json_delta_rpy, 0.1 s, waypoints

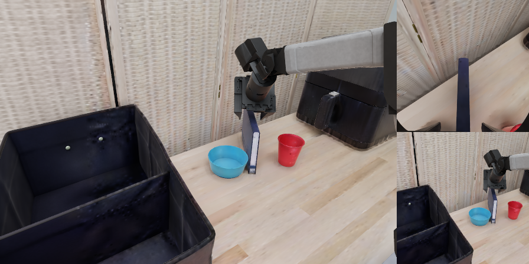R 492 -53 139, 59 -43 -68, -58 -81 1, 60. Camera -9 461 491, 72 -48 -50, -54 -84 2

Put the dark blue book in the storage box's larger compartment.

{"arm": {"position": {"x": 6.5, "y": -4.9, "z": -19.2}, "rotation": {"roll": 0.7, "pitch": -0.5, "yaw": 0.5}, "grip": 0.82}}
